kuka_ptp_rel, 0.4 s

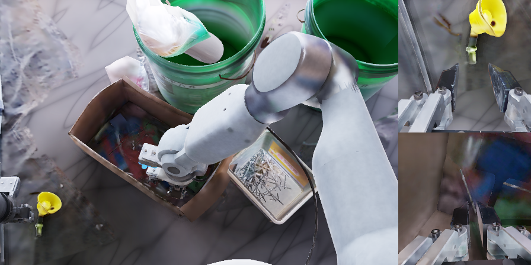R joints 12 84 -114 77 108 -30 9, 325 -31 35, -10 6 -99, 86 -50 -11, 10. L joints -27 -41 125 -93 -123 20 -16, 337 350 103, 0 0 -100, -21 -98 0, 33. Camera 103 -26 1188, 31 -7 -95, -24 -97 0

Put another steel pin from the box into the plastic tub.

R: PTP_REL {A1 -1.73, A2 -0.19, A3 1.04, A4 -1.46, A5 -1.40, A6 -0.50, A7 -0.06}
R: GRIP(10.3)
L: GRIP(31.6)
